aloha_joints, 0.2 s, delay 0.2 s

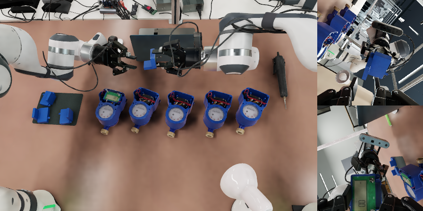R joints -2 44 49 -100 100 148 -38, 532 78 258, 10 98 -15, -35 -11 -93, 52. L joints -1 45 -8 -98 -81 80 15, 531 168 233, -33 -93 16, 60 -7 80, 33. Camera 10 8 957, 42 7 -90, 5 -100 -5
[-0.023, 0.788, -0.145, -1.707, -1.416, 1.388, 0.267, 0.38, -0.031, 0.771, 0.861, -1.750, 1.743, 2.583, -0.671, 0.61]

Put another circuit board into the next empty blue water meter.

[-0.135, 0.363, -0.108, -2.185, -1.447, 1.815, -0.108, 0.29, 0.238, 0.553, 0.679, -1.827, 1.226, 2.863, -0.559, 0.14]
